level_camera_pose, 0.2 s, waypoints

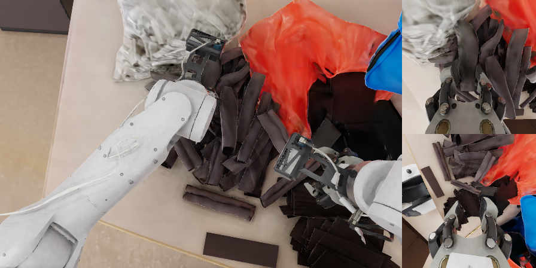R 204 910 157, -30 91 29, 49 -11 86, 47. L 1 1023 347, 13 89 44, 93 3 -36, 35. Camera 1123, 0 97 24, 100 0 0
R551728289470591529549489586047 L500756337513589544593503464035

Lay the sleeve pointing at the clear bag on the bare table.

R547733286480596520522484596046 L501756337513589544593503464000
